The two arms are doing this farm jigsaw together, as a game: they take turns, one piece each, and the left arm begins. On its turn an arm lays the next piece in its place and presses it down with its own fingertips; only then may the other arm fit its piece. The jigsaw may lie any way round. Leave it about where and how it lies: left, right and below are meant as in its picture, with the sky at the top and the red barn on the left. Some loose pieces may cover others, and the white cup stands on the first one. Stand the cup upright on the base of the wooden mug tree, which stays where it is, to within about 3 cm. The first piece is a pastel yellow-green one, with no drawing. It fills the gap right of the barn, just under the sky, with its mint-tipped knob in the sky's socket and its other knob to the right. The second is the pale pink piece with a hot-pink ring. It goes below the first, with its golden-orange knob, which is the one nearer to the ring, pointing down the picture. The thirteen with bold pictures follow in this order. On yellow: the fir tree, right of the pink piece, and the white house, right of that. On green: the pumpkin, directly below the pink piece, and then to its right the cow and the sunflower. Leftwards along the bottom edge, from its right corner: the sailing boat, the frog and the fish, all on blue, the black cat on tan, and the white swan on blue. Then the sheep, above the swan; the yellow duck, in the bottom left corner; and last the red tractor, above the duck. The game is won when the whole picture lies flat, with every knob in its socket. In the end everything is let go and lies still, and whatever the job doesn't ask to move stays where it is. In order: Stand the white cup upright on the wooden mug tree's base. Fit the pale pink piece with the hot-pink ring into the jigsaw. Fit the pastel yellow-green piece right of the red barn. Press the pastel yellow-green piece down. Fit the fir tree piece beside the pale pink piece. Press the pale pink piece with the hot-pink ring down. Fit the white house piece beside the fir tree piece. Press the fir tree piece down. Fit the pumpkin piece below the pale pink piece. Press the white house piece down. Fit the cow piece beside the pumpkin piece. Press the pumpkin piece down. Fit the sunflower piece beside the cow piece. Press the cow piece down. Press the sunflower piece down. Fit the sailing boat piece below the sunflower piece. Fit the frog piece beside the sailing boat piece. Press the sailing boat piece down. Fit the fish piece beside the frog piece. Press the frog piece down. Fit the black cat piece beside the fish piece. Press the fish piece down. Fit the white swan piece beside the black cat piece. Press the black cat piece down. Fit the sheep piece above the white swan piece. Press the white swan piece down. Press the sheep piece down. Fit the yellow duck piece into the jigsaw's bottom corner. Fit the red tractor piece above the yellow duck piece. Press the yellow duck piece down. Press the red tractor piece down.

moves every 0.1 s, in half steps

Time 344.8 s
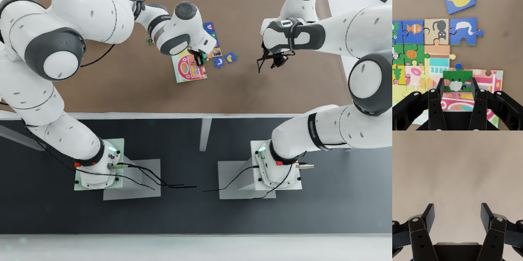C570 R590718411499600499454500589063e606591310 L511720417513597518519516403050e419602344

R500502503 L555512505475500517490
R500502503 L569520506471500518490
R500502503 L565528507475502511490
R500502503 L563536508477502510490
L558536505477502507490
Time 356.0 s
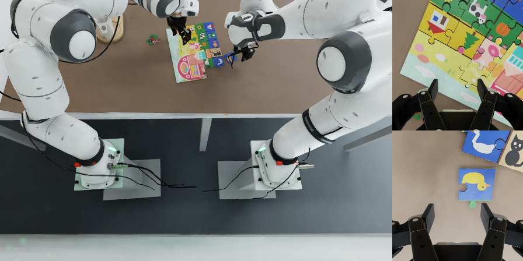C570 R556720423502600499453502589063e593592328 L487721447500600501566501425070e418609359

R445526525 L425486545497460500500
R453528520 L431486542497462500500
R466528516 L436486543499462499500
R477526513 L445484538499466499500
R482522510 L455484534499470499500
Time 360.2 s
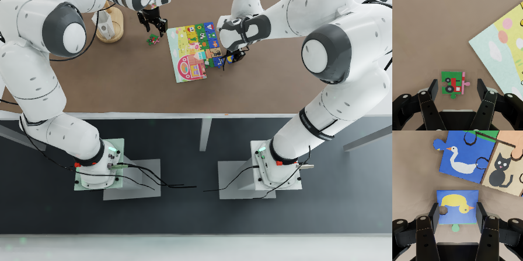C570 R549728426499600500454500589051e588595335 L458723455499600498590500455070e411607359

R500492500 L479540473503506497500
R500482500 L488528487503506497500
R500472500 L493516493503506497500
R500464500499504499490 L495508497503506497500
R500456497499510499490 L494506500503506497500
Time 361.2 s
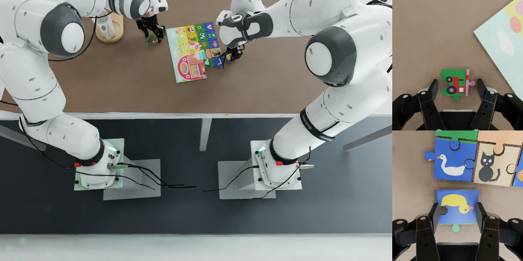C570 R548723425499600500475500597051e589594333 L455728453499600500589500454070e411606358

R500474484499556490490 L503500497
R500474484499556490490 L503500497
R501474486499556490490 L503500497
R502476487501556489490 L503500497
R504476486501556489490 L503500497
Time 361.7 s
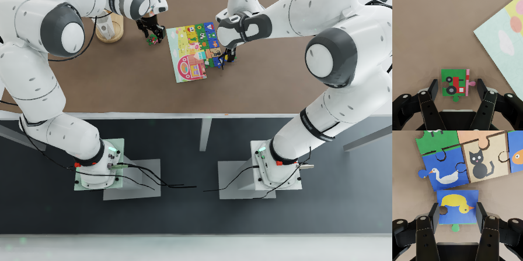C570 R546723423501600498511502599051e588594333 L455728453499600500589500454070e411606358

R504476486501554489490 L503500497
R504476486501554489490 L503500497
R502474487498556489490
R502474487498556489490
R502476490498556489490
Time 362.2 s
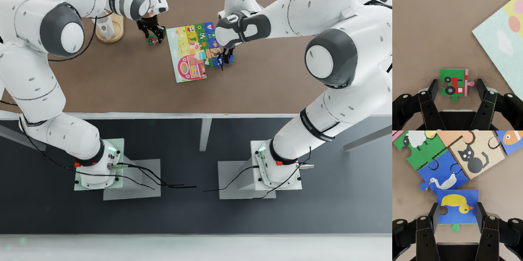C570 R545722421503600495544503590051e588594333 L456729453500600500588500453070e411606358

R502478490499556490490
R501480489499556490490
R501482489498556491490
R498482489498556491490
R497480487496558493490
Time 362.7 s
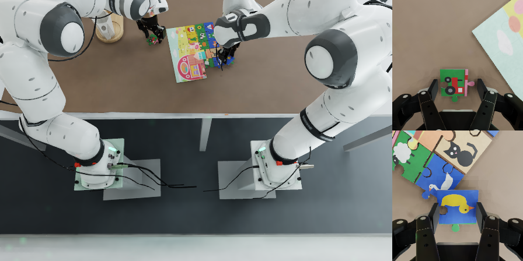C570 R545722419504600493571502570051e588594332 L456729453500600500588500453070e410606358

R494482487495558494490
R492482488495558494490
R492482488495558494490
R492484488495558494490
R492486488493558495490
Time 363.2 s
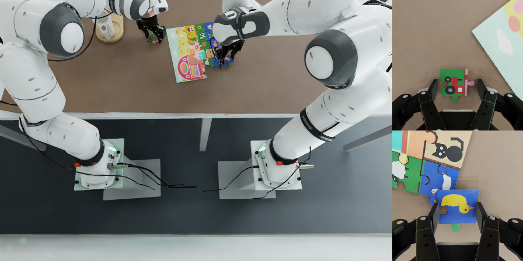C570 R543721416502599489591502541051e588594332 L456728453500600500588500453070e410606358

R492486488495558497490
R494486490495560497490
R494486490495560497490
R496486490495560497490
R498486489493558498490
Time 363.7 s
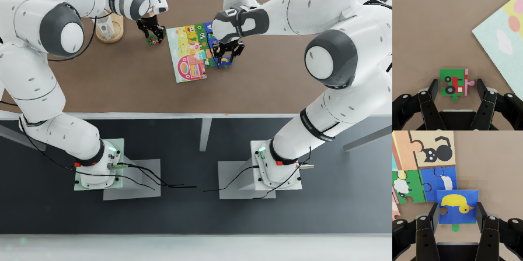C570 R541721415498599486600503507051e588594332 L456728453500600500588500453070e410606358

R499486487493558498490
R499486487493558498490
R501486486493560498490
R501488483493560498490
R501488480494558500490
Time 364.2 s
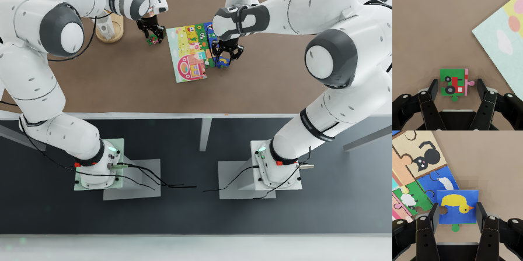C570 R539721414492598484596503472051e588594332 L456728453500600500588500453070e410606358

R503488479494558500490
R503486479497558500490
R503484482497560500490
R501482480499560501490
R503482479499560501490
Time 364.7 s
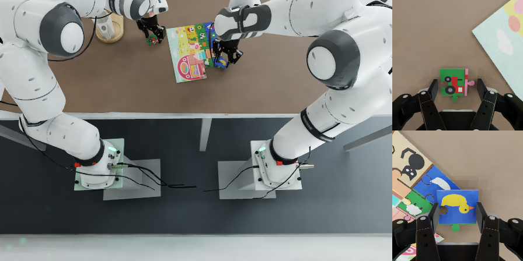C570 R537722412486598484580502441051e589593331 L456728453500600500588500453070e410606358

R501482477500558503490
R501482477500558503490
R501482477500558503490
R501482477500560503490
R503484479500558503490
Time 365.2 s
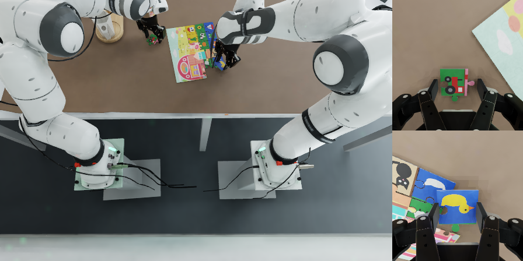C570 R536721410479597489555502416051e591592328 L456728453500600500588500453070e410606358

R503484479501556501490
R503484479501552501490
R503484479501548501490
R504484480501540501490
R505484485501536501490
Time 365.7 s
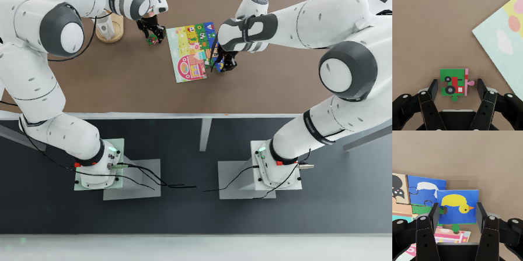C570 R535722408475597495529503404051e593592324 L456728453500600500588500453070e410606358

R507484486501528501490
R506484489501522501490
R506484489501516501490
R506484489500510500490
R506484489501508499490
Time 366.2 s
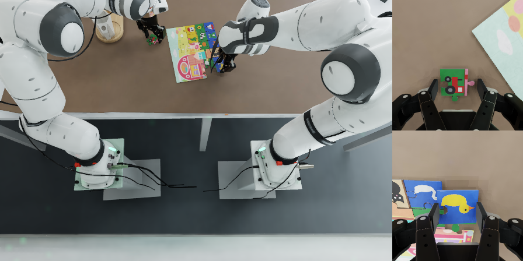C570 R534722408474596497520502402051e593591322 L456728453500600500588500453070e410606358

R506484492501506499490
R506484492501506499490
R506484492
R507488493
R506492495
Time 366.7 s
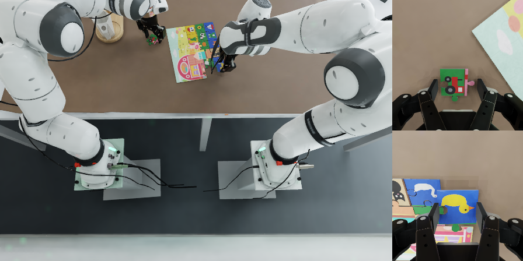C570 R535720407474596499517503402051e594591320 L456728453500600500588500453070e410606358

R504498496
hold
R501504501
R500504503
R500504503
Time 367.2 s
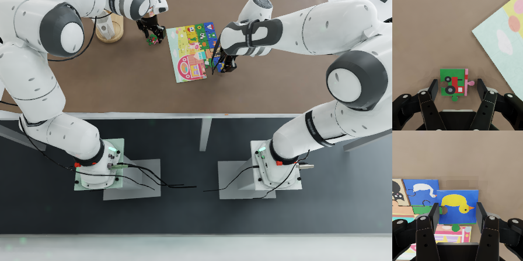C570 R535719406474597499517504402051e595591319 L456728453500600500588500453070e410606358

R500504503
R498504504
R498502504
R498502504
R498502504
R497506505500500497490 L500500500500500500480
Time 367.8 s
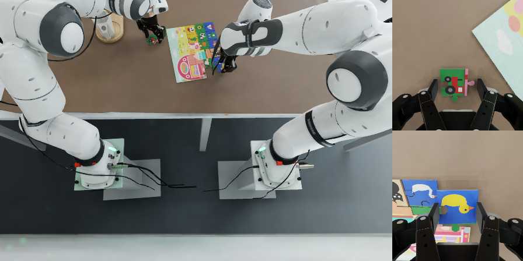C570 R536720406475597499518503402051e595591319 L456728453500600500588500453070e410606358

R497508505501500492490 L500500500500500500480
R497514505500500484490 L500500500500500500480
R494518505501500477490 L500500500500500500492
R493520507502500475490 L500500500500500500492
R491522505500500473490 L500500500500500500492
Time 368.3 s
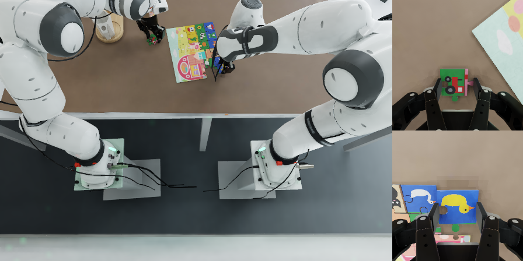C570 R536722406487599500518502402051e593591320 L456728453500600500588500453057e410606358

R493522507500500476490 L500496500
R493520507500500479490 L500492500
R494516508500500484490 L500482500
R494512508499500487490 L500474500
R493508507499500493490 L500474500
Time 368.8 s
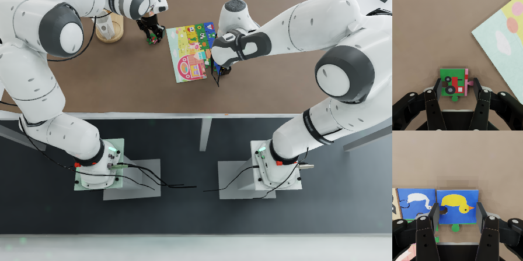C570 R536724406500600500518500402051e590592324 L456727453500600500588500453057e410606357

R493506507 L499472499
R494504505 L498474494
R496504504 L498474494
R496504504 L498478494
R494504502 L498484494
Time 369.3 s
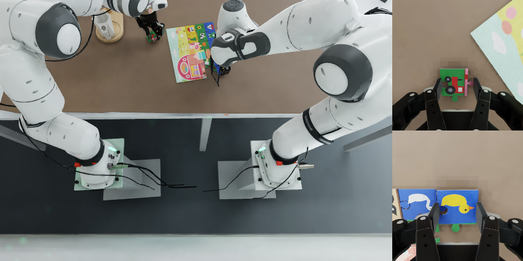C570 R536725406501600500518500402051e589592325 L456724453501600501589500454057e410605356

R494506502 L499488496
R494506502 L499492496
R497506503 L499494496
R499504501 L499494496
R500504503 L500492497
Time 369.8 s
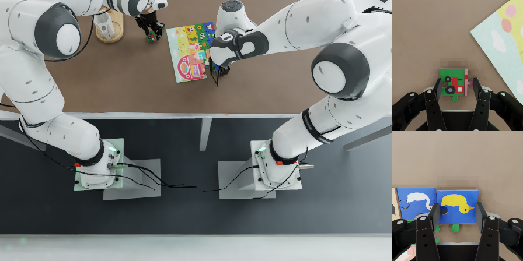C570 R535726406501600499518499402051e589592326 L456723453500600500589500454057e409604355

L500494500
L501496501
R499502501
hold
R499504501
R499504501
R499506501
R499506501
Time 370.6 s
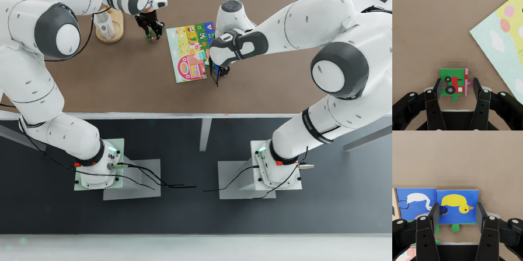C570 R535726407501600499518499402051e588592326 L456722453500600500588500453057e409604355

R500504500
hold
hold
hold
R501502499501500501514
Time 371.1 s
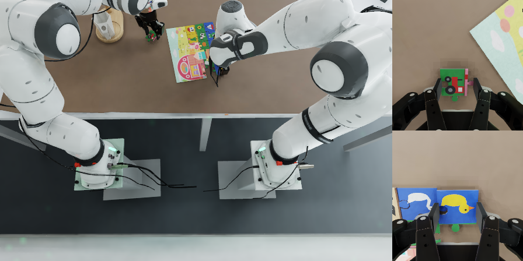C570 R535726407501600500518500402051e588592327 L456722453500600500588500453057e409604355

R501502499500500500509
R503502497500500500509
R503502497
R503502497
hold
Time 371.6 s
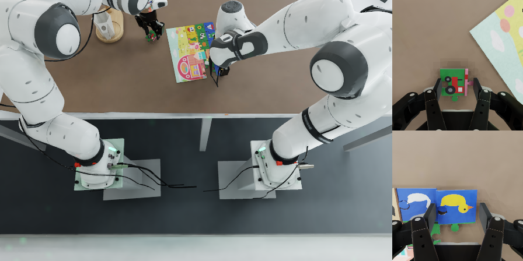C570 R535727407501600500518500402060e588592327 L456722453500600500588500453057e409604355

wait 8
R500486500
R500476500
R500474503
R501472504
R500476503500500500466
R501482501499500499466
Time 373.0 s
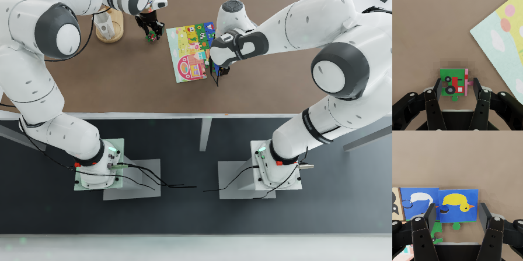C570 R535726407500600501518501402059e589592326 L456723452500600499588500453057e410604355

R501488499499498499466
R501492499499498499482
R501494499
R501498499
R501502499
R501506499
R500508497
R500512497
R500514500
R500516500
R502516496
R505518493
R506520489
R508520485
R511522482
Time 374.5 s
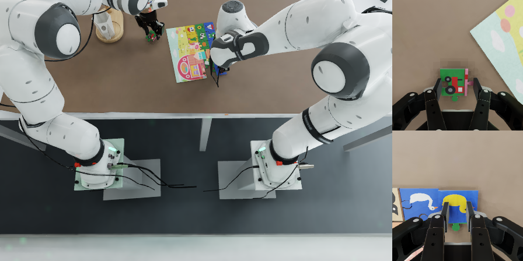C570 R535726407500600501518501402025e589592326 L456722453500600500588500453057e409604355

R511522479
R511522479
R511522479
R511522479
R511522479
R511522479
R511522479
R511522479
R511522479
R511522479
R511522479
R511522479
R511522479
R511522479
R511518479
R510516481
R508514482
R505510482
R504508483
R502506485
R502506485
R502506485
R502506485
R502506485
R502506485
R502506485
R502506485
R502506485
R502506485
R502506485
R502506485
R502506485
R502506485
R504506483
R504506483
R503506482
R503504482
R504504480
R504504480
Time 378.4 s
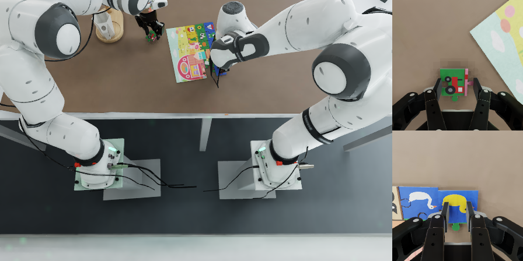C570 R535726407500600502519502402025e589592325 L456722453500600500588500453057e409604356

R504504480
R505504482
R505504482
R505504485
R505504488
R504504489
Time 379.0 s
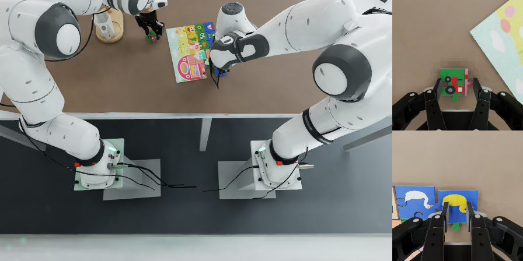C570 R535726406501600501519501402025e589592325 L456722453500600500588500453057e409604356

R505504490
R503504492
R505504493
R505504493
R505504493
R505504493
R505504493
R505504493
R505504493
R505504493
R505504493
R505498493
R503492495
R503478495
R502464496
R515458502
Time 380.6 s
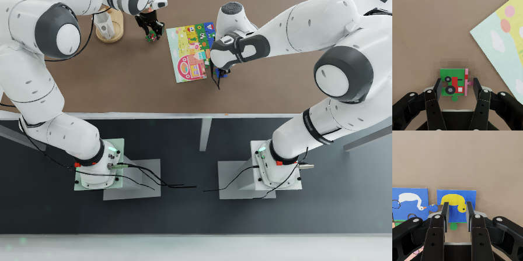C570 R537725403503600499519498402025e589592324 L456722453500600500588500453057e409604356

R523454511
R522456516504502504500
R526464517504502504500
R526470517502500506500
R526476520504498507500
